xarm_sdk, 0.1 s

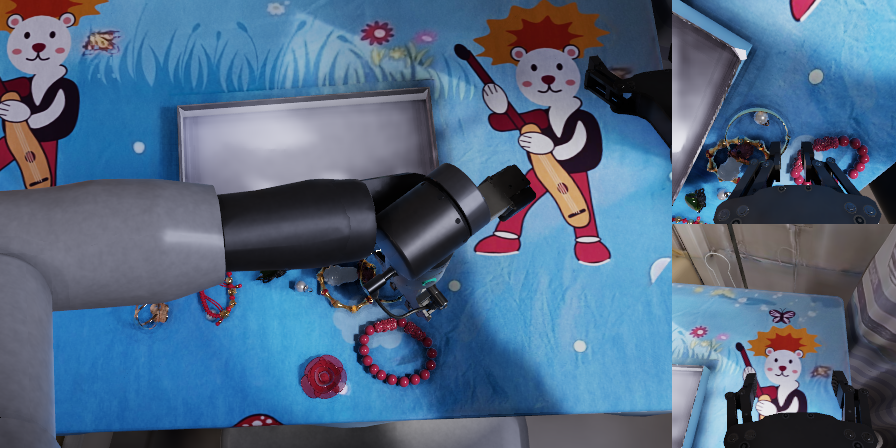R 476 -239 213, 82 8 -56, 12 -99 3, 72. L 295 -22 37, -1 -1 -100, -82 -57 1, 19. Camera 115 59 906, 29 -1 -96, -3 -100 0
right.set_servo_cartesian([475.7, -238.5, 213.4, 177.2, -55.7, 9.1])
right.set_gripper_position(850)
left.set_servo_cartesian([294.8, -21.7, 36.6, 179.5, -0.1, -55.1])
left.set_gripper_position(221)

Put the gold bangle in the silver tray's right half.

left.set_servo_cartesian([295.3, -21.0, 34.4, 179.6, -0.2, -55.2])
left.set_gripper_position(207)
